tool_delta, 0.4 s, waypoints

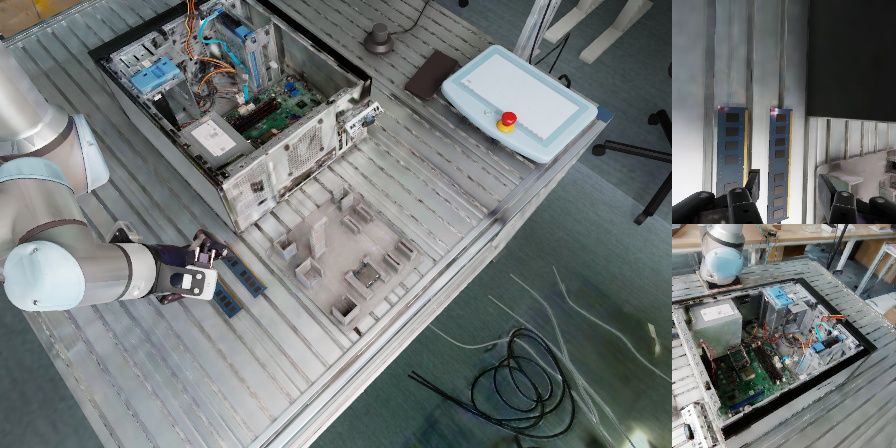R -206 699 280, 39 84 38, 61 -55 57, 52. Camera 763, 0 89 46, 100 0 0

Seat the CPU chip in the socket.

R427539477517513451499
